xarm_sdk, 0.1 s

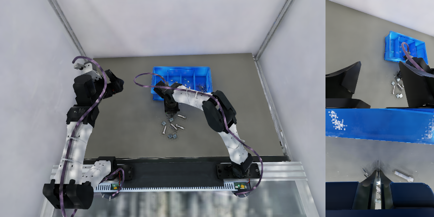R 320 4 17, 24 -1 -97, 5 -100 3, 5. L 332 267 300, 92 -14 -37, 2 -92 39, 84. Camera -149 21 952, 47 3 -88, -1 -100 -4
right.set_servo_cartesian([320.3, 4.0, 16.6, 178.4, -13.9, 3.3])
right.set_gripper_position(52)
left.set_servo_cartesian([332.4, 267.0, 300.4, 133.2, -57.2, 43.0])
left.set_gripper_position(849)

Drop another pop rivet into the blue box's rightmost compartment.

right.set_servo_cartesian([320.7, 5.0, 20.4, 179.0, -13.8, 3.0])
right.set_gripper_position(0)
left.set_servo_cartesian([332.4, 267.1, 300.4, 133.2, -57.3, 43.1])
left.set_gripper_position(850)
